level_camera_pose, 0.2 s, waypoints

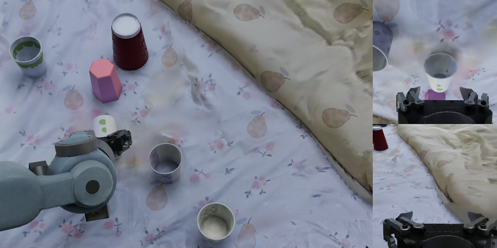R 366 799 176, -21 56 80, 96 -4 27, 104. L -172 829 393, -9 79 61, -99 1 -15, 78. Camera 913, 0 89 45, 100 0 0
R592700294479556580596496527104 L457707348491579561401501485078

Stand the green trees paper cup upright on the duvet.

L456714351491578562401500485077
